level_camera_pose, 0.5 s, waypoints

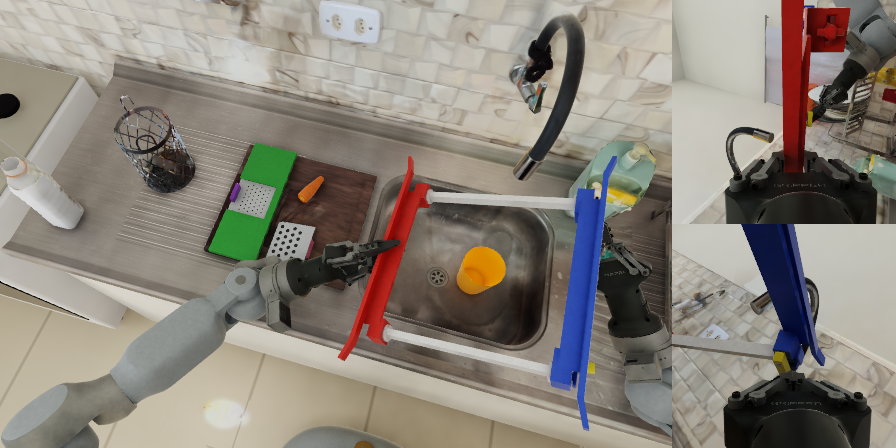R 389 605 296, -35 -38 86, 75 -66 1, 0. L 99 677 263, 90 -42 14, 44 88 -19, 22. Camera 1025, 0 91 41, 100 0 0
R597651324465462586575434501000 L525669316590458514544588481022

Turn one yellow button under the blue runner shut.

R599653322466462586575434501000 L525669316590458514544588481000
